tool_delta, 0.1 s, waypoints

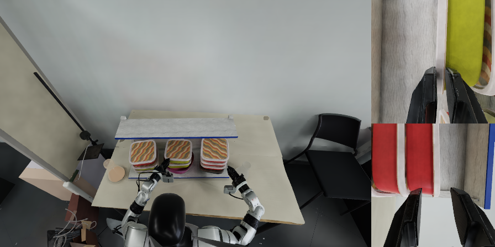R 215 812 385, -48 -2 88, -4 -100 -5, 29. L -107 824 443, 51 9 86, -1 100 -10, 9. Camera 1016, -1 76 65, 100 1 0

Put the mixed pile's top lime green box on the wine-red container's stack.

R499500500500500500501 L497507500499499500491
